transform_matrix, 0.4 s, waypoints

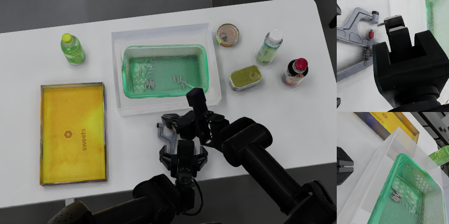R 491 4 52, 38 72 -58, 61 -66 -43, 3. L 410 -43 19, 76 -7 -65, -9 -100 0, 106. Camera 144 24 1368, 27 -2 -96, -7 -100 0
right matrix: 0.690 0.614 0.383 0.491 0.190 -0.665 0.723 0.004 0.698 -0.426 -0.575 0.052; gripper: 0.003
left matrix: 0.643 -0.092 0.761 0.410 -0.062 -0.996 -0.068 -0.043 0.764 -0.004 -0.646 0.019; gripper: 0.106

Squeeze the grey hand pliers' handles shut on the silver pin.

right matrix: 0.691 0.613 0.382 0.492 0.191 -0.665 0.722 0.006 0.697 -0.425 -0.577 0.037; gripper: 0.000
left matrix: 0.642 -0.091 0.761 0.406 -0.061 -0.996 -0.068 -0.043 0.764 -0.003 -0.645 0.011; gripper: 0.107
